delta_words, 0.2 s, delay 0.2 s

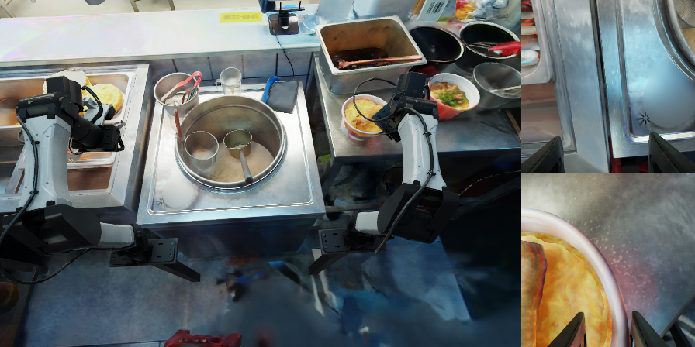R 390 672 511, 24 85 47, 64 23 -73, 29. L -435 644 420, -1 96 27, 100 1 1, 54. Camera 968, -1 89 46, 100 1 0

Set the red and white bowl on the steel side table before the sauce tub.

R left 5 up 44 near 12 tipaway 1 tipright 1 open 1 L right 0 tipaway 0 open 1
